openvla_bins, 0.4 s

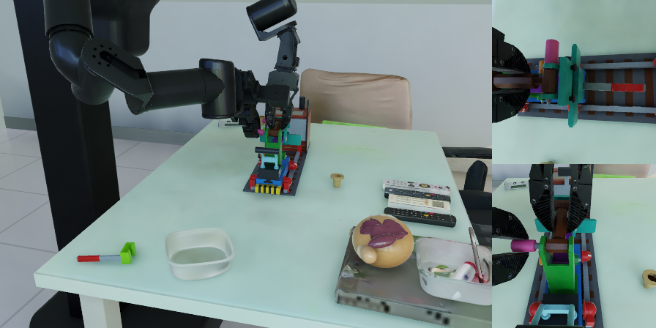R 25 -92 1293, 23 43 87, -17 90 -40, 16. L 89 -110 1322, -12 95 28, 97 17 -17, 19. Camera 556, 0 -93 -37

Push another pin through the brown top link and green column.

129 128 127 128 128 128 0 126 128 128 128 128 128 0
